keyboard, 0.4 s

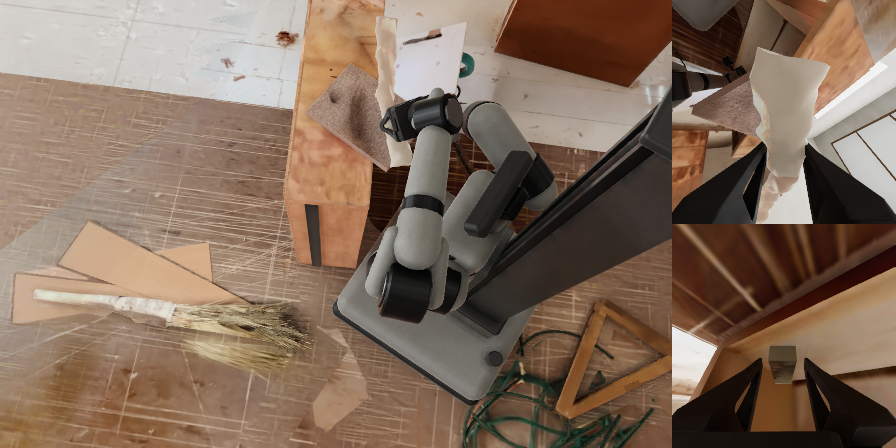R 58 1704 838, -32 91 25, -61 0 -79, 51. L 112 1025 538, -49 82 28, -81 -32 -49, 40. Camera 1743, 0 95 30, 100 0 0

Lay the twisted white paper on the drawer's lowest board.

R> d11 r41 s16 k2 e1 L> x40
